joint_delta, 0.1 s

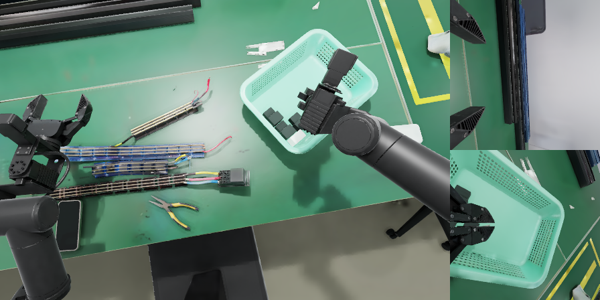R joints -77 -81 98 -108 -128 5 -57, 484 -478 156, 47 -33 -82, -58 -82 0, 7. L joints -2 10 -1 -120 9 42 -5, 588 219 221, 95 -15 -26, -16 -99 0, 108. Camera 234 -161 808, 20 -4 -98, -17 -99 0

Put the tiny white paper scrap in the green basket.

R510522507538505497522493
